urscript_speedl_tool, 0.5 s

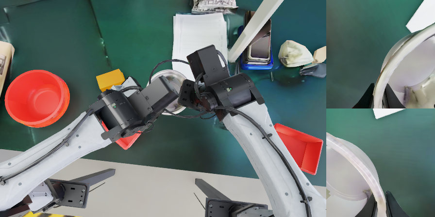R 75 573 158, -22 95 21, 94 27 -23, 9. L -27 579 132, 19 93 31, 68 -35 64, 10. Camera 750, 0 98 22, 100 0 0

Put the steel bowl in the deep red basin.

speedl(in_tool([0.003, -0.001, -0.003, 0.00, 0.00, -0.02]), a=5) # right
rq_move(168) # right
speedl(in_tool([-0.001, -0.003, -0.001, 0.01, 0.01, 0.02]), a=5) # left
rq_move(255) # left
